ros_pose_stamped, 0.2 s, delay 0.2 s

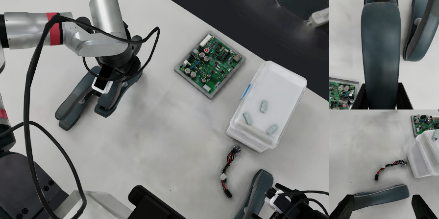R 297 -228 196, 9 64 -76, 99 -9 4, 86. L 371 307 180, -2 0 -100, -14 99 0, 34. Camera 142 -11 1090, 22 16 -96, 58 -81 0
right_pose: {position: {x: 0.2971, y: -0.2278, z: 0.1962}, orientation: {x: -0.689, y: -0.638, z: -0.266, w: 0.216}}
right_gripper: {position: 0.0858}
left_pose: {position: {x: 0.3706, y: 0.3070, z: 0.1803}, orientation: {x: 0.072, y: -0.997, z: -0.001, w: 0.010}}
left_gripper: {position: 0.0344}

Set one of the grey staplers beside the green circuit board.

right_pose: {position: {x: 0.2973, y: -0.2274, z: 0.1966}, orientation: {x: -0.690, y: -0.637, z: -0.267, w: 0.216}}
left_pose: {position: {x: 0.3749, y: 0.2515, z: 0.2219}, orientation: {x: -0.130, y: -0.991, z: 0.000, w: 0.001}}
left_gripper: {position: 0.0000}
